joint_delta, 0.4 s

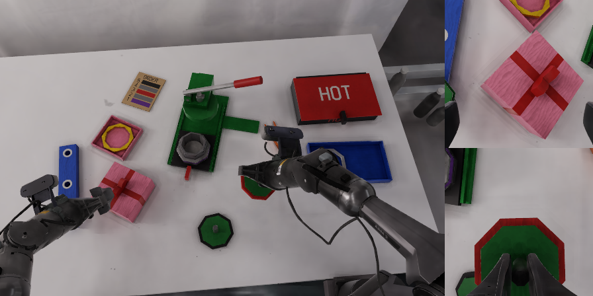R joints 35 84 -48 10 38 28, 266 -110 115, 29 27 -92, -7 -95 -30, 12. L joints 13 57 -24 -39 36 24, 234 277 127, 56 -19 -80, 18 -92 34, 99. Camera -3 0 860, 42 -3 -91, -7 -100 0

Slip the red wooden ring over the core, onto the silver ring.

R449450487625545486488 L438485467401552419501
